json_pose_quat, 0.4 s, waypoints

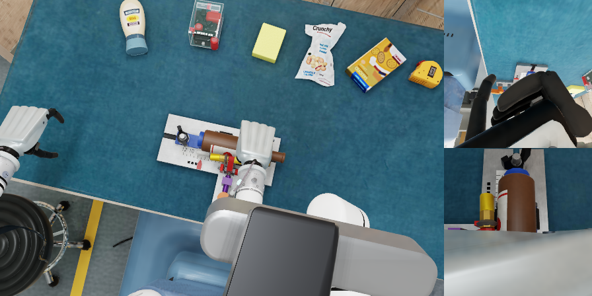R 409 -2 99, 3 50 -87, 100 -3 2, 0, tips -28 95 127, -33 109 128, -30 80 72, -46 83 67, -64 89 60. L 322 417 190, 6 -57 -82, 99 11 0, 71, tips 36 59 138, 39 143 136, 32 81 71, 49 85 65, 65 90 57. Camera 194 1 1125, 19 4 -98, 20 -98 0
{"right": {"position": [0.409, -0.002, 0.099], "rotation": [0.176, -0.691, -0.674, -0.191], "gripper": 0.000, "thumb": [-0.028, 0.095, 0.127], "index": [-0.033, 0.109, 0.128], "middle": [-0.030, 0.080, 0.072], "ring": [-0.046, 0.083, 0.067], "little": [-0.064, 0.089, 0.060]}, "left": {"position": [0.322, 0.417, 0.190], "rotation": [0.224, 0.635, 0.712, -0.200], "gripper": 0.071, "thumb": [0.036, 0.059, 0.138], "index": [0.039, 0.143, 0.136], "middle": [0.032, 0.081, 0.071], "ring": [0.049, 0.085, 0.065], "little": [0.065, 0.090, 0.057]}}

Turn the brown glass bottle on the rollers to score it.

{"right": {"position": [0.396, 0.003, 0.098], "rotation": [0.181, -0.690, -0.675, -0.189], "thumb": [-0.028, 0.094, 0.127], "index": [-0.033, 0.109, 0.127]}, "left": {"position": [0.322, 0.417, 0.189], "rotation": [0.224, 0.636, 0.711, -0.200], "gripper": 0.076, "thumb": [0.036, 0.060, 0.138]}}
